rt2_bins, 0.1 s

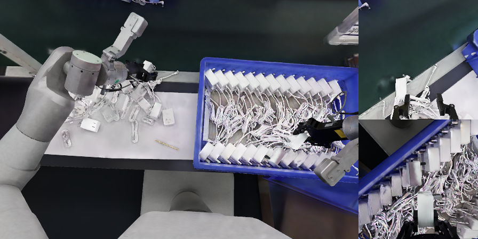R 277 -299 128, 3 32 -95, 62 74 27, 25. L 471 155 103, 44 -39 -81, -54 -83 11, 48. Camera 159 37 767, 23 2 -97, 4 -100 -1

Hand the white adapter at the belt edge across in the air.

0 122 121 126 125 134 125 255 131 135 125 135 130 128 81
